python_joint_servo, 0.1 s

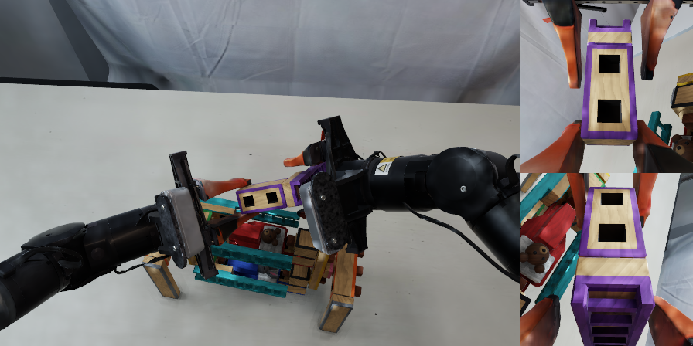R joints 27 77 -67 34 50 -108, 278 -51 298, 36 63 -69, 73 27 63, 56. L joints -19 75 -35 60 -41 -7, 263 24 287, 47 -87 -16, -71 -27 -65, 31. Camera -7 -9 758, 55 3 -83, 5 -100 0
right.servo_j([0.470, 1.343, -1.169, 0.586, 0.864, -1.880])
right.gripper.move(0.056)
left.servo_j([-0.328, 1.315, -0.607, 1.047, -0.720, -0.121])
left.gripper.move(0.031)

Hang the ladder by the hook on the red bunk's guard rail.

right.servo_j([0.472, 1.340, -1.169, 0.582, 0.855, -1.884])
right.gripper.move(0.015)
left.servo_j([-0.330, 1.314, -0.607, 1.044, -0.717, -0.119])
left.gripper.move(0.000)
